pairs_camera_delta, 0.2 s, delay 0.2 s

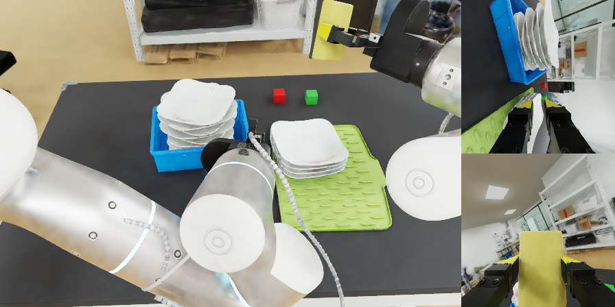R 184 -211 677, -65 -48 59, 72 -14 68, 56. L 54 -15 776, 17 -30 94, 10 -94 -32, 17. Camera 686, -3 -70 -71

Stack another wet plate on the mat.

R: position x=+0 y=+0 z=+0 rotation rx=+0.0 ry=+0.1 rz=-0.1 grip=-41 | L: position x=-27 y=-18 z=-4 rotation rx=+0.9 ry=-11.7 rz=-12.1 grip=-1
